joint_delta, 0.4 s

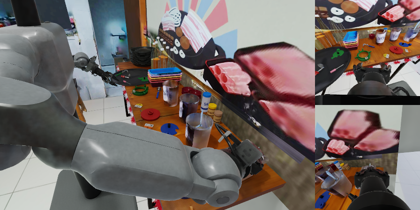R joints 24 14 -80 62 99 -7 -33, 675 -524 181, 83 35 -43, 27 -93 -24, 3. L joints 116 -68 -72 -135 -24 34 31, 295 341 114, 77 -20 -60, -25 -97 0, 89. Camera 266 -771 590, 25 81 -53, 96 -29 -1

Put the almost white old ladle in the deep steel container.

R485508495490507513496497
